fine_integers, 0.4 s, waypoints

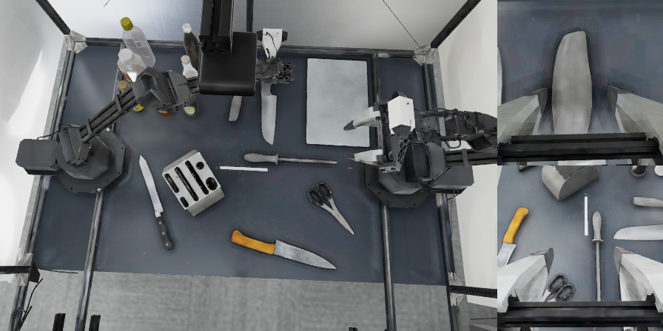R 0 -244 298, -1 81 -58, 100 1 0, 62. L 322 -67 17, 43 -1 -90, 0 -100 1, 61. Camera -267 -27 1037, 26 1 -96, 5 -100 0
46,-24417,29785,-16432,-16509,-8447,6220,32185,-6687,1725,30559,37,6843,6094

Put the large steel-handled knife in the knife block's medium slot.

89,-24421,29762,-16458,-16510,-8424,6220,31973,-6200,2,30965,85,6672,6202
